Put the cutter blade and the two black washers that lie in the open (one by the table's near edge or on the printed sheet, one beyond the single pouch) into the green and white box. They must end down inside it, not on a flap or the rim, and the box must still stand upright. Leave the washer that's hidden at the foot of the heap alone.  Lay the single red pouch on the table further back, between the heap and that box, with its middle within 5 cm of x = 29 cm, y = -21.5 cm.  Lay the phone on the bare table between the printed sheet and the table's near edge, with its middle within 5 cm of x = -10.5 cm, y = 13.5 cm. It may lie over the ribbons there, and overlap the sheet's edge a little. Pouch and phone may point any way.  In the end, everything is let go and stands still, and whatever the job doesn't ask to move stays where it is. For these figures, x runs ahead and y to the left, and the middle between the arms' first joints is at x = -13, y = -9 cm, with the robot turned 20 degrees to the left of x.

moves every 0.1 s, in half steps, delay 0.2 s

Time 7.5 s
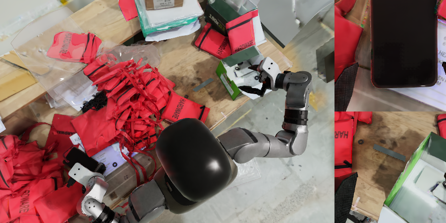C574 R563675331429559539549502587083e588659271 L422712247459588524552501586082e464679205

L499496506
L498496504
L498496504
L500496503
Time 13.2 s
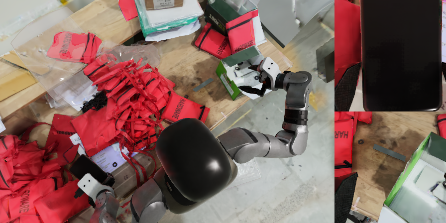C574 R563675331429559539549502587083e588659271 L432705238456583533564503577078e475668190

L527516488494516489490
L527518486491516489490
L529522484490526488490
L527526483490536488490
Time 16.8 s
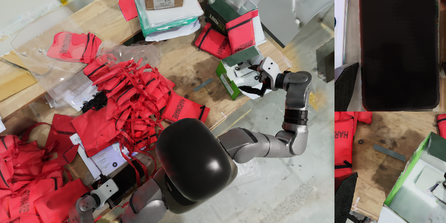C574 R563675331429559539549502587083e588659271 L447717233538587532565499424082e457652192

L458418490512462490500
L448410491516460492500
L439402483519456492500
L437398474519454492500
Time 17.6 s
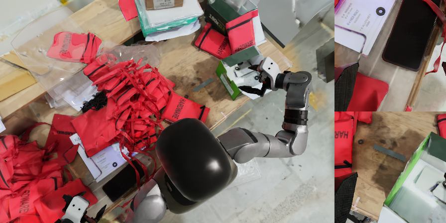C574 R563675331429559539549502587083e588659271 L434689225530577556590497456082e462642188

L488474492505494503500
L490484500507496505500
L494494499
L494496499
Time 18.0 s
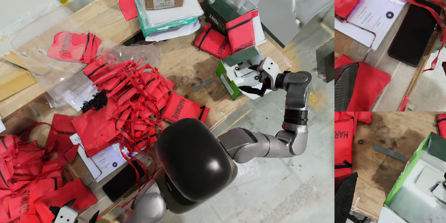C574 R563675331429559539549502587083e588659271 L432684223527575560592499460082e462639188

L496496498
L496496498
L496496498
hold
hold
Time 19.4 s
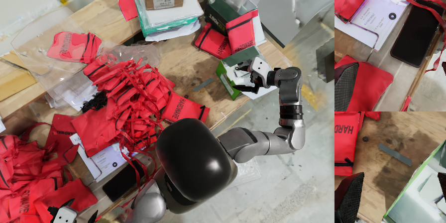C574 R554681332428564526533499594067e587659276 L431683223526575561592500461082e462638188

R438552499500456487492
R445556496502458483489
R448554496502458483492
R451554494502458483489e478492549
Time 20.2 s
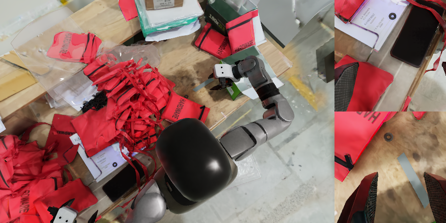C574 R533697333433574493482493598039e579659293 L431683223526575561592500461082e462638188

R464548488502456483500
R467544488503456485500
R468542490504456483500e454502538
R473538489504456483500e455496537
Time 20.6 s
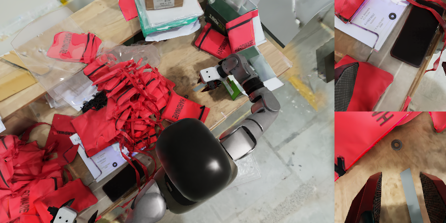C574 R525704332443579478457494590035e571662300 L431683223526575561592500462082e462638188

R476534486503458485500
R484524490501472489500
R485520491501474492500
R485514494504476492500
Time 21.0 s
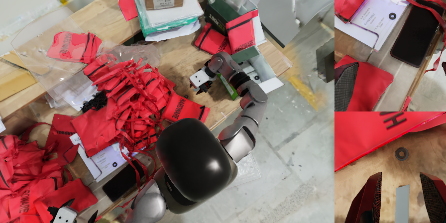C574 R521709330456584468436496577035e564662306 L431683223526575561592500462082e462638188

R481512495502474493500e468490521
R487508497502480493500e477484519
R489506496499482496500
R489506493500484497500
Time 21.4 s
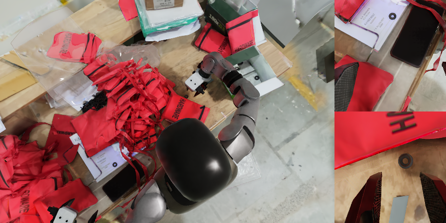C574 R518712329465586463426499567035e559663308 L431683223526575561592500462082e462638188

R485502497502484499500
R485502497503482495500
R486502499503482495500
R490500500503488497500e482486512
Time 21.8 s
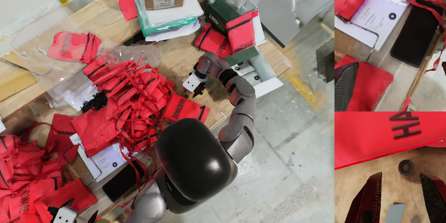C574 R517713328470587460421500561035e555662310 L431683223526575561592500462082e462638188

R494498502502494499500e489486509
R494494502
R491494502
R490492503
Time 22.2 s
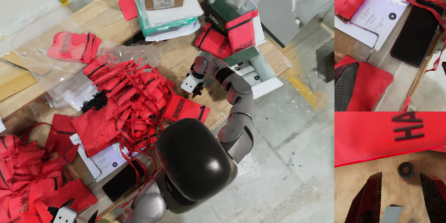C574 R517714327475588459418503557035e553661311 L431683223526575561592500462082e462638188

R490492503
R493494504
R496496501
hold
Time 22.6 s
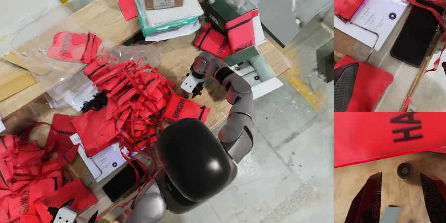C574 R516714327474588460418502557035e553661311 L431683223526575561592500462082e462638188

hold
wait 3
R498508501
R496516501
R495522504
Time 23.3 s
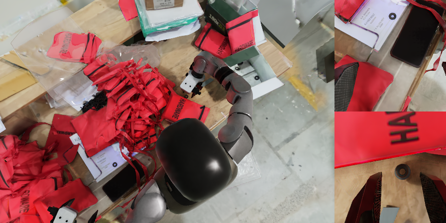C574 R516714327473587460418501557035e552661311 L431683223526575561592500462082e462638188

R498524504
R503522503
R504518502
R504514502
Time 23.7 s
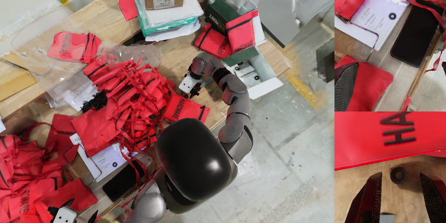C574 R515717328473587459418501557035e550662311 L431683223526575561592500462082e462638188

R503510500
R503506500502498499465
R503504500502498499465e497492505
R501504502502498499479e497492505
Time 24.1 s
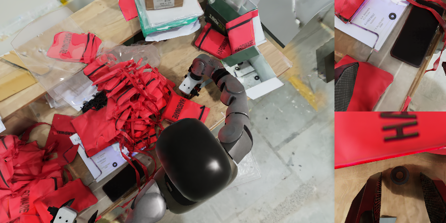C574 R515718328473587459418501557021e548662311 L431683223526575561592500462082e462638188

R503506497499500498484
R503506497499500498484
R503504497499500498484
R503492497
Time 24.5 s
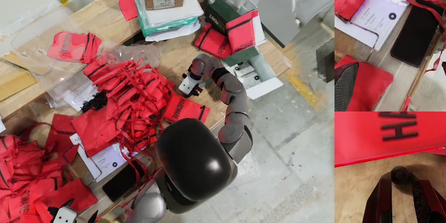C574 R514718328473588460417500556017e548662312 L431683223526575561592500462082e462638188

R503480497
R502454499
R497432500
R496446498
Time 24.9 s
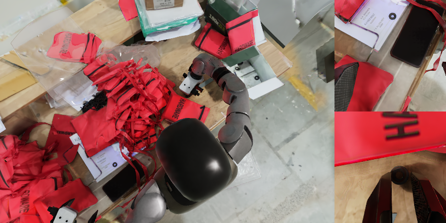C574 R515716328474588460418501556017e550660312 L431683223526575561592500462082e462638188

R490470498
R492490499
R494492502
R494492502
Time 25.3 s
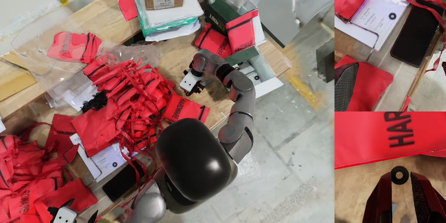C574 R515710328474588459417502556017e554657312 L431683223526575561592500462082e462638188

R495492504
R497494503
hold
hold
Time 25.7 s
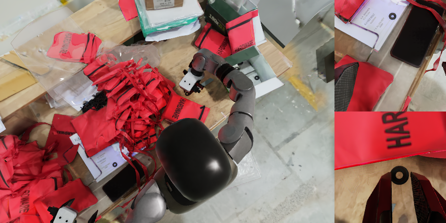C574 R515709328473588460417501557017e554657312 L431683223526575561592500462082e462638188

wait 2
R503500503502506499490
R507500505502512499490
R515498509502524499490
R520498509500534497490
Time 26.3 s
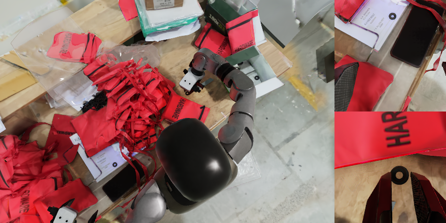C574 R515708329473588461419501559017e555656312 L431683223526575561592500462082e462638188

R527490514500542497490
R527484514500544497490
R534476516502546496490
R537472516502546496490
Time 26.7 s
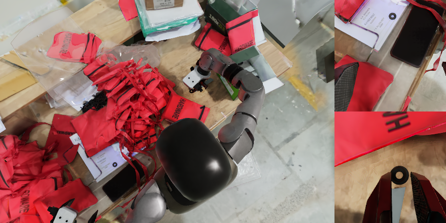C574 R521707331467589469434502576017e562653310 L431683223526575561592500462082e462638188

R544464519500546497490
R549458519499546498490
R558450520499546496490
R563446520499544496490
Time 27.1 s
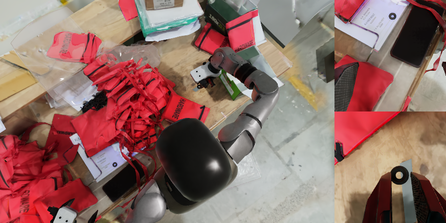C574 R529701334463591480458503591017e569646306 L431683223526575561592500462082e462638188

R573444523498544494490
R580444522498546494490
R583454522498544494490
R583464522498542494490
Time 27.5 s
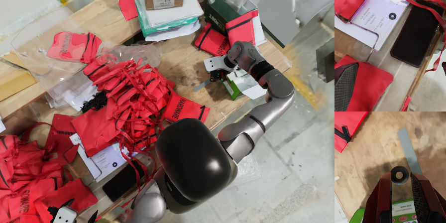C574 R542691338463592489483504598017e574638302 L431683223526575561592500462082e462638188

R565476519499532496490
R569492521499532493490
R576510520500536490490
R565514516500530490490
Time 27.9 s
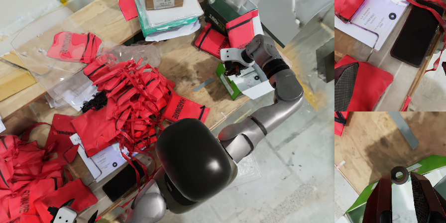C574 R553686341463593496503505600017e576633299 L431683223526575561592500462082e462638188

R561528515500532490490
R562544516500534487490
R557544513498532488490
R552554509499532486490
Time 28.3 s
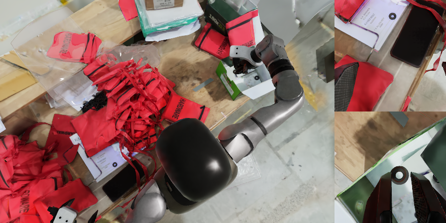C574 R563691344468595502522505598017e576635299 L431683223526575561592500462082e462638188

R553562508500534484490
R548562505497530487490
R542564504497534484490
R539570504498538481490
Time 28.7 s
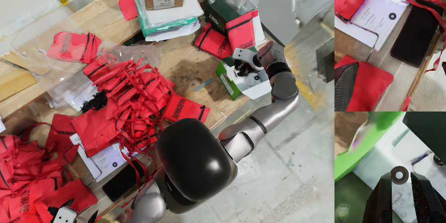C574 R568700346473596507538504593017e576639300 L431683223526575561592500462082e462638188

R533560499498532481490
R526542497499524486490
R522518498500514490518
R516510494498508494518
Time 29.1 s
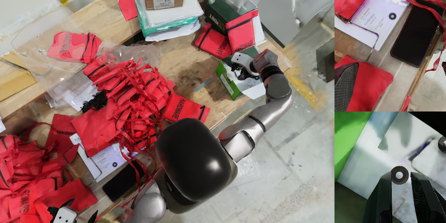C574 R571710347482598510553501585017e575644302 L431683223526575561592500462082e462638188

R513506494498504494515
R513506494
R512506495
R512504495
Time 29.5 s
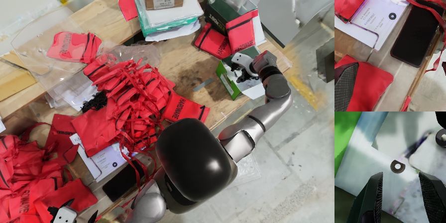C574 R572710347483598511555500583033e575644302 L431683223526575561592500462082e462638188

R512504495
R510482497500500500500
R509462498503500503500
R502424499511498517500
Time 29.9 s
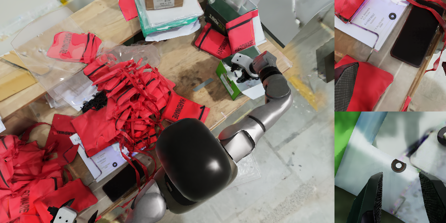C574 R573710346484598510556500583033e576642301 L431683223526575561592500462082e462638188

R489400499520494530500
R482404500524492535500
R468424505523490538500
R471438506520490538500
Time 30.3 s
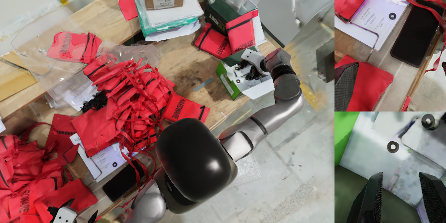C574 R576696345476595517556499583033e577634297 L431683223526575561592500462082e462638188

R483442501519492533500
R494458502514496520500
R498476504508500509500
R501492504
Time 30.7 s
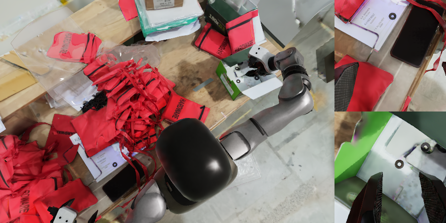C574 R572687345457587524551501586033e577628295 L431683223526575561592500462082e462638188

R505494503
R505496503
R504496502
R504496502
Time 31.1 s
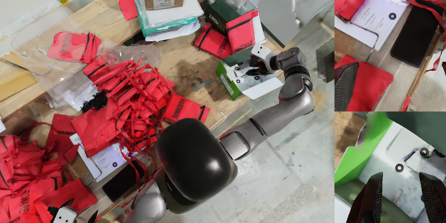C574 R572687345456586525551501586033e577627294 L431683223526575561592500462082e462638188

hold
hold
hold
hold
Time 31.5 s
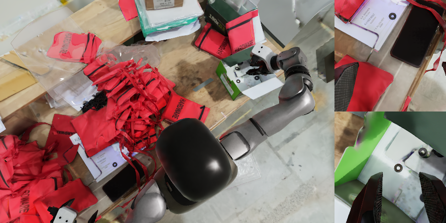C574 R572686345456586526552501586033e577627294 L431683223526575561592500462082e462638188

hold
R487498503500496503500
R474494509499492508500
R446492513494484515500
R429492511491480520500
R438492509491482515500
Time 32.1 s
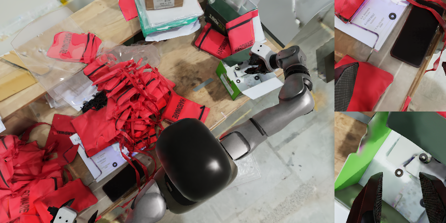C574 R568685346451584523548504588033e577629295 L431683223526575561592500462082e462638188

R437494502490482513500
R428498494487480513500
R427500493487480513500
R426504483489478512500
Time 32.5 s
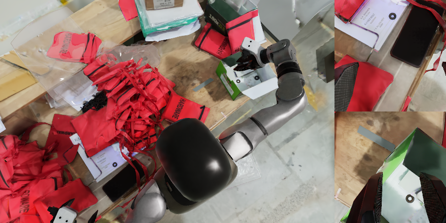C574 R556684347440579512537514592033e577634298 L431683223526575561592500462082e462638188

R421508477489476512500
R418508472490476510500
R415510466492476509500
R419512461494478508500
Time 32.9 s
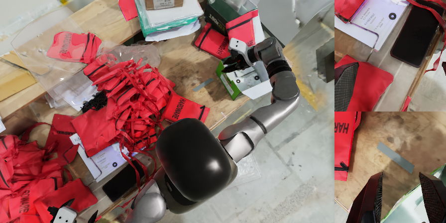C574 R544685344434575500525523594033e576638300 L431683223526575561592500462082e462638188

R413512457494478508500
R433506469496484508500
R435506465498484507500
R435508458499484506500
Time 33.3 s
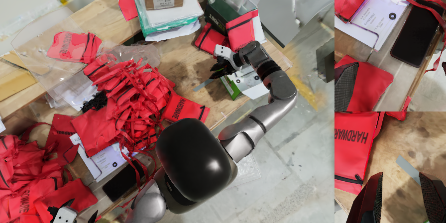C574 R533688338433573489515527595033e575639301 L431683223526575561592500462082e462638188

R422512445498480507500
R439506460499484508500e498520504
R442508457501486507500e498522504
R438508455505484506500
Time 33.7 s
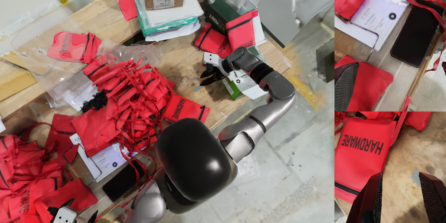C574 R524691331433572483507530595033e575641302 L431683223526575561592500462082e462638188

R427508443507482505500
R445504458504484505500
R448504455504486505500
R441506447504486505500
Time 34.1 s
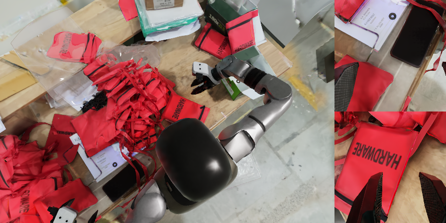C574 R516695324433572479502529596033e574645303 L431683223526575561592500462082e462638188

R431512432504482505500
R448504449504486505500
R451504450505486503500
R449504444508486504500
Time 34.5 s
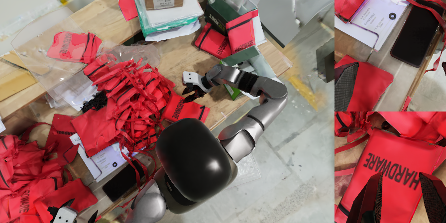C574 R508698316434571476496528596033e572648304 L431683223526575561592500462082e462638188

R436508428507482505500
R454502447505486503500
R454500444505486503500
R451500440507484502500
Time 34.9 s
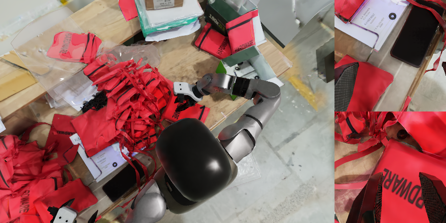C574 R500700308435572474490525596033e569652306 L431683223526575561592500462082e462638188

R438502424505480503500
R458500446507484502500e464538509
R460498445506486501500e457538507
R453492443510484502500
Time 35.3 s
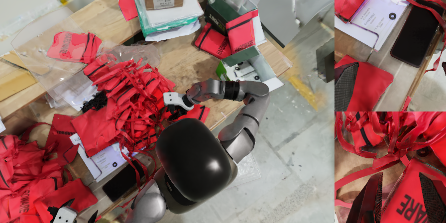C574 R493702298438573471484524596033e563658308 L431683223526575561592500462082e462638188

R443490433510482502500
R444492429510482500500
R445494426510482500500
R452492436510484500500
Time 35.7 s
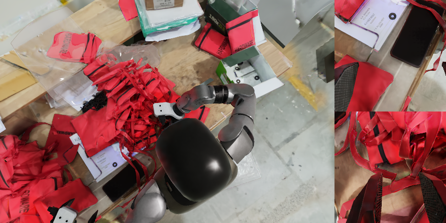C574 R484702289440575471478520595033e553664309 L431683223526575561592500462082e462638188

R452494441510486500500
R446492441510488500500
R450492445508488501500
R448496449510492500500
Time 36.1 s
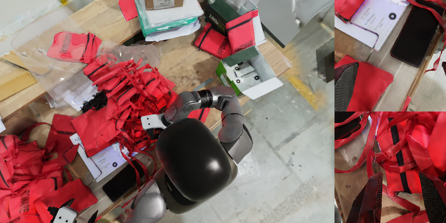C574 R475703279444577470472516595033e539668308 L431683223526575561592500462082e462638188

R443500449513494500500
R444496448510494502500
R444502453511496501500
R436504454513500503500
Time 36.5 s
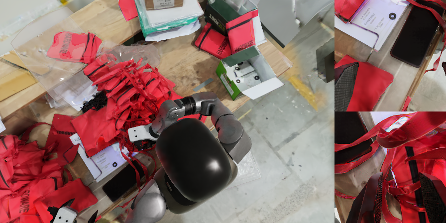C574 R466704271447580473470513595033e526670303 L431683223526575561592500462082e462638188

R438502453511500504500
R437508461512504505500
R436508462512504505500
R442502464511502507500
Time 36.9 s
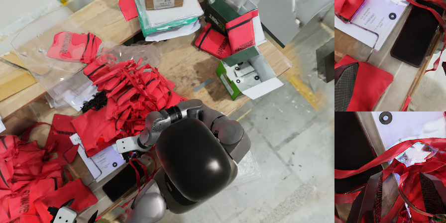C574 R458708265449583478473508596033e516670296 L431683223526575561592500462082e462638188

R451500465508502506500
R458500467506500508500
R456496466505500509500
R460492470505498509500
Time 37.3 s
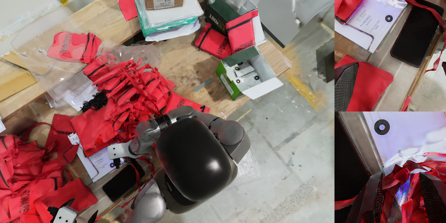C574 R451712261449585485478504597033e509669290 L431683223526575561592500462082e462638188

R465488469505498509500
R470486470502496509500
R474486472502496509500
R476486471502496509500
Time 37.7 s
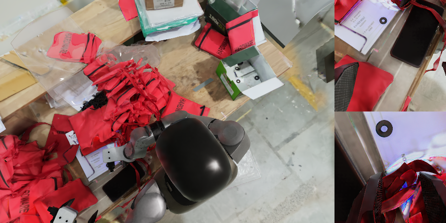C574 R447714260449585489481501598033e506667286 L431683223526575561592500462082e462638188

R477486469502494509500
R477486469502494509500
R479486471502494509500
R481484474502494509500
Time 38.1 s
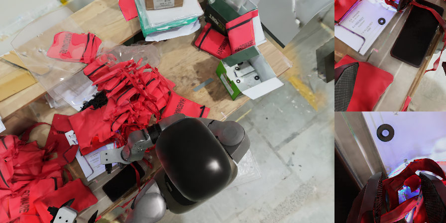C574 R445715259449586491482500598033e504666284 L431683223526575561592500462082e462638188

R485482476501492507500
R488480476501492507500
R488480476501492507500
R488478476500492510500
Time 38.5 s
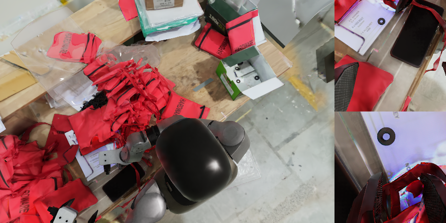C574 R444715259449586492483500599033e504666282 L431683223526575561592500462082e462638188

R488478476500492510500
R491480476499492508500
R495488481498494504500
R497490487
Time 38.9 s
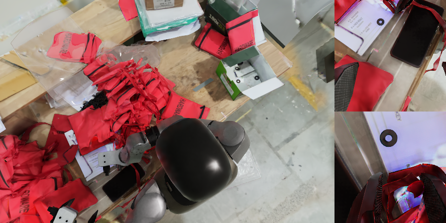C574 R443714258447584492482498598034e503666282 L431683223526575561592500462082e462638188

R498494491
R499496496
hold
hold
